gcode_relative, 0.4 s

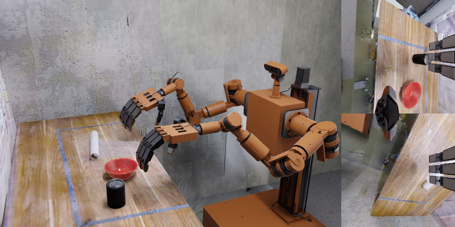R 673 -328 114, -27 -30 -92, -79 61 3, 114, tips -128 -30 147, -226 -162 111, -204 -195 108, -175 -220 96. L 781 228 168, -10 -14 -98, 69 70 -17, 121, tips -132 38 143, -217 178 106, -191 209 105, -162 233 93. Base. Camera 1314 1578 899, -36 -87 -34, -92 38 0

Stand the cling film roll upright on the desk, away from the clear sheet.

M100 (base) 20.3 1.6 0.2
